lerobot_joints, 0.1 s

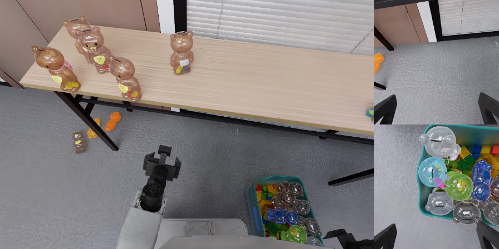R joints -7 -87 86 98 7 1 18, 64 -513 457, -13 18 -98, 98 17 -10, 89. L joints -32 7 -11 -118 -6 34 -3, 398 144 606, 79 -8 -60, -20 -97 -13, 89. Torso joints -453. Base. Camera 159 58 1321, 48 0 -88, 0 -100 0
{"right_j1.pos": -7.4, "right_j2.pos": -86.8, "right_j3.pos": 86.3, "right_j4.pos": 98.3, "right_j5.pos": 6.7, "right_j6.pos": 1.0, "right_j7.pos": 18.1, "right_grip.pos": 99, "left_j1.pos": -32.0, "left_j2.pos": 7.3, "left_j3.pos": -11.4, "left_j4.pos": -118.5, "left_j5.pos": -5.9, "left_j6.pos": 33.5, "left_j7.pos": -3.1, "left_grip.pos": 99, "t1.pos": -453.3, "forward.pos": 0.0, "left.pos": 0.0, "turn_left.pos": 0.0}

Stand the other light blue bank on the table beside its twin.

{"right_j1.pos": -6.3, "right_j2.pos": -81.6, "right_j3.pos": 87.1, "right_j4.pos": 92.9, "right_j5.pos": 7.4, "right_j6.pos": 0.8, "right_j7.pos": 15.7, "right_grip.pos": 100, "left_j1.pos": -32.0, "left_j2.pos": 7.3, "left_j3.pos": -11.4, "left_j4.pos": -118.5, "left_j5.pos": -5.9, "left_j6.pos": 33.5, "left_j7.pos": -3.1, "left_grip.pos": 99, "t1.pos": -453.3, "forward.pos": -0.3, "left.pos": -0.2, "turn_left.pos": 0.0}
